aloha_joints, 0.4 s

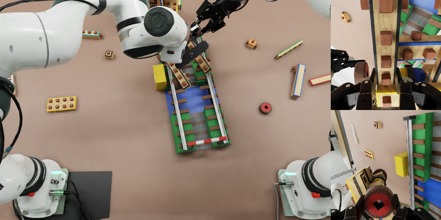R joints 10 29 12 -92 53 103 -10, 523 -95 272, -41 74 -53, -3 -60 -80, 52. L joints -38 18 -17 -107 36 150 68, 465 -54 277, 46 -27 -84, -41 78 -47, 32. Camera -93 19 1035, 35 1 -94, 0 -100 -1
[-0.668, 0.311, -0.295, -1.864, 0.622, 2.612, 1.189, 0.36, 0.183, 0.507, 0.217, -1.605, 0.929, 1.790, -0.179, 0.58]

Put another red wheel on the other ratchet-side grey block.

[-0.668, 0.311, -0.295, -1.864, 0.622, 2.612, 1.189, 0.00, 0.178, 0.517, 0.226, -1.599, 0.958, 1.791, -0.200, 0.13]
